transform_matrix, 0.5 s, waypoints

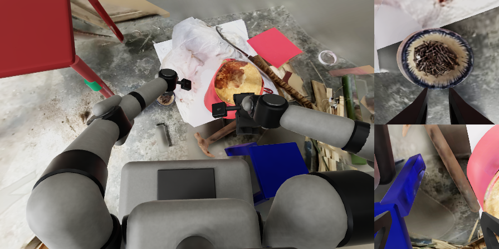R 310 -189 271, 2 -1 -100, 100 -1 2, 89. L 517 89 76, 3 13 -99, -100 2 -3, 21. Camera 70 17 937, 32 -3 -95, -2 -100 3
right matrix: 0.006 1.000 0.017 0.310 1.000 -0.006 -0.015 -0.189 -0.015 0.017 -1.000 0.271; gripper: 0.089
left matrix: -0.020 -0.999 0.029 0.517 -0.991 0.024 0.132 0.089 -0.132 -0.027 -0.991 0.076; gripper: 0.021

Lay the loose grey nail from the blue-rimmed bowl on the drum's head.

left matrix: -0.025 -0.999 0.036 0.523 -0.991 0.029 0.129 0.088 -0.130 -0.032 -0.991 0.019; gripper: 0.020
